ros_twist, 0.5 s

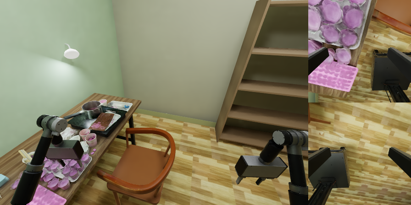R 461 -429 118, 1 0 -100, -4 -100 0, 82. L 539 415 126, 3 -1 -100, -2 -100 1, 82. Base. Camera 137 2 750, 85 0 -53, 0 -100 0

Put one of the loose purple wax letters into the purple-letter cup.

right_twist: {linear: {x: 0.000, y: 0.000, z: 0.000}, angular: {x: 0.00, y: 0.00, z: 0.00}}
right_gripper: {position: 0.082}
left_twist: {linear: {x: 0.000, y: 0.000, z: 0.000}, angular: {x: 0.00, y: 0.00, z: 0.00}}
left_gripper: {position: 0.082}
cmd_vel: {linear: {x: 0.048, y: -0.001}, angular: {z: -0.099}}
